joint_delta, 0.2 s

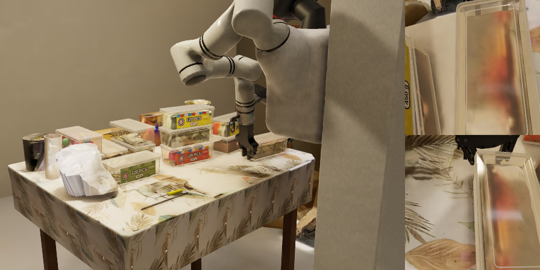R joints 0 89 -89 -95 -110 -83 98, 260 -270 31, 16 41 -90, 98 -13 12, 30. L joints -65 -115 143 86 137 68 -175, 271 -90 22, 20 -31 -93, -96 12 -25, 20. Camera -598 973 451, 69 -68 -26, -70 -71 0

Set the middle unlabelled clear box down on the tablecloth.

R500509498499506502496499 L492509520508494464477499
